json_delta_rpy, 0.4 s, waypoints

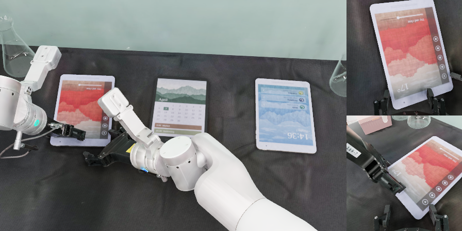R 579 151 18, 46 70 -54, 79 -60 -11, 70. L 599 236 27, 34 -18 -92, -17 -98 12, 70. Camera 107 -13 840, 56 1 -83, 2 -100 0

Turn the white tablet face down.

{"right": {"position": {"x": -7.9, "y": 8.4, "z": -0.9}, "rotation": {"roll": 0.4, "pitch": 0.6, "yaw": 0.7}}, "left": {"position": {"x": -3.8, "y": -22.7, "z": 10.6}, "rotation": {"roll": -8.2, "pitch": -10.4, "yaw": 10.4}}}
